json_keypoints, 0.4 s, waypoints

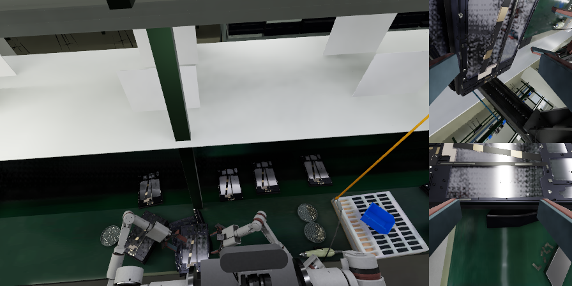R 259 109 108, 0 67 -75, 100 1 0, 78. L 259 264 132, -33 -74 -59, 24 -67 70, 78. Camera -70 75 1355, 63 -2 -78, -6 -100 -3
{"right": {"points": [259.6, 29.3, 197.7, 210.6, 108.9, 108.0, 308.2, 109.5, 108.3]}, "left": {"points": [298.0, 352.5, 203.2, 270.8, 231.2, 166.4, 246.9, 297.1, 97.7]}}

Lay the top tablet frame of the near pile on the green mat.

{"right": {"points": [260.8, 28.7, 193.5, 210.8, 108.0, 103.9, 309.0, 108.7, 103.7]}, "left": {"points": [298.7, 353.5, 199.5, 271.8, 232.2, 162.5, 247.4, 298.2, 94.1]}}
